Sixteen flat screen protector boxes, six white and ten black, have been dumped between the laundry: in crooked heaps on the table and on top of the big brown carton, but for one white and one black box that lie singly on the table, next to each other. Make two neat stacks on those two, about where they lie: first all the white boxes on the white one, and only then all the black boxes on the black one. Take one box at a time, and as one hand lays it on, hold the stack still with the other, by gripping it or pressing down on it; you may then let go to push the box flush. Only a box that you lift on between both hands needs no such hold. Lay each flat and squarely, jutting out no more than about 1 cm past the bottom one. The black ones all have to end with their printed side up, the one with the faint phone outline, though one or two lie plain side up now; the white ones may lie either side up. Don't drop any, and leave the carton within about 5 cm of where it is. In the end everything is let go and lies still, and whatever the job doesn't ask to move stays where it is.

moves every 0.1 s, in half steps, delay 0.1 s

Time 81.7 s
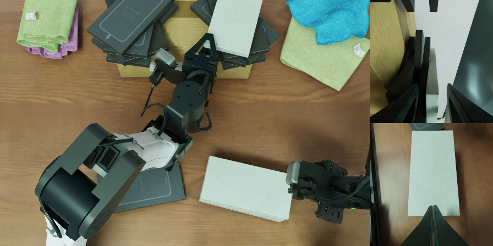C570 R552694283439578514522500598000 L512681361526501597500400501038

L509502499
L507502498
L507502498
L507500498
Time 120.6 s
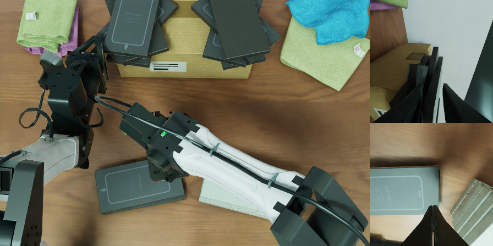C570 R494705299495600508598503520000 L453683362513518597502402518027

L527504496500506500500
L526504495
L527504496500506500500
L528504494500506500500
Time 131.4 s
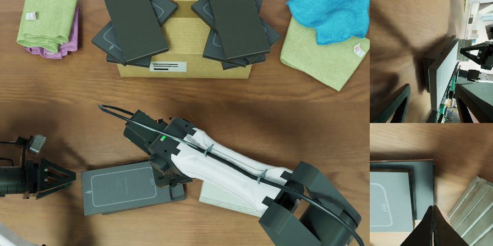C570 R496711297499600505598500521000 L435716295589545509545411498059

R487450516509502510500 L493514469561566543500
R487462516507502509500 L494514470561568543500
R490466515508502507500 L486510475563566543500
R490468515508502507500 L485508477561564543500
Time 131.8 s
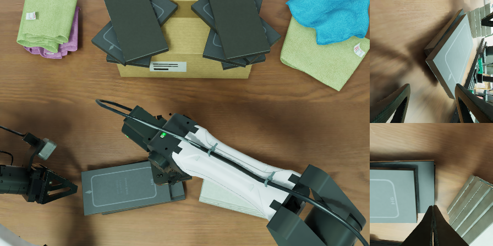C570 R496707297499600506598500521000 L436716293580560500554427458059

R490468515508502507500 L485508477561564543500
R489470517508502507500 L485510477562566545500
R490470515508502507500 L488508480560564545500
R490472515508502507500 L491508484556562543500
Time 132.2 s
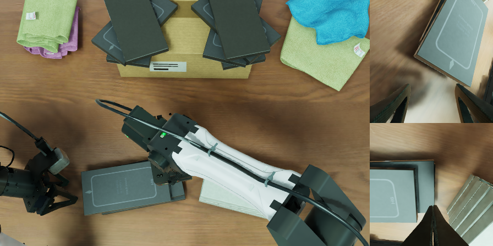C570 R496707297499600505598500521000 L436717290566575500548457423059

R490472515508502507500 L497508486556562543500
R490472515508502507500 L501510485558564544500
R490472515508502507500 L497506490539546532500
R490472515508502507500 L491502495520528521500
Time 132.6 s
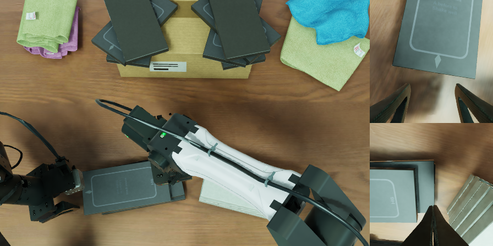C570 R496707297499600506598500521000 L439717287551586506527491404059

R490474513508502507500 L487504499508514512500
R494478510506502507500 L487504501506508511500
R497486507 L489502502505504508500
R500494504 L489502502505504508500
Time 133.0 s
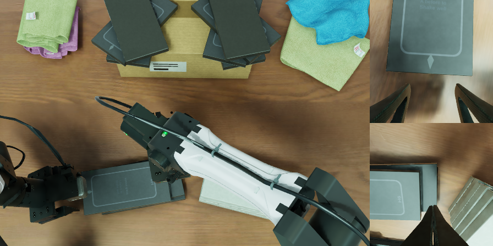C570 R495704298496600508598502521000 L439717287549587507520497402059

L491500501503502508500
L494500500
L496500500
hold
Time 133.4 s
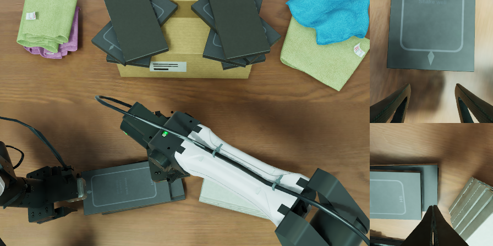C570 R495704298495600508598503521000 L438717287546589507518499402059

hold
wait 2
L512500502499496497500
L525500503497492497500
L538498506497490497500
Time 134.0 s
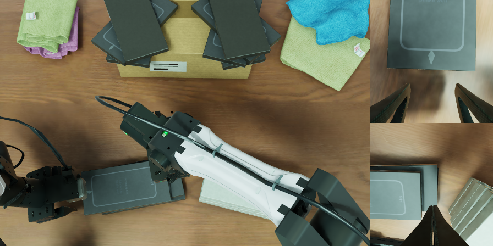C570 R495704298495600509598503521000 L438718287545589507517500402059

L540496507498488495500
L536494507496488494500
L530494505496490494500
L528494505496494494500
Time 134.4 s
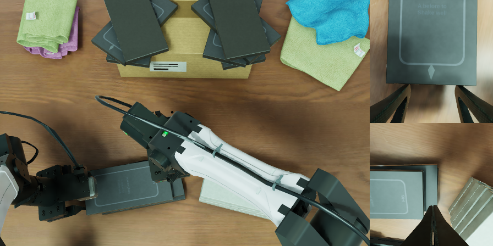C570 R495704298495600509598503521000 L443718288544590508518500402059

L526494504498496495500
L525496503498496495500
L524496505500496496500
L524494505500496496500
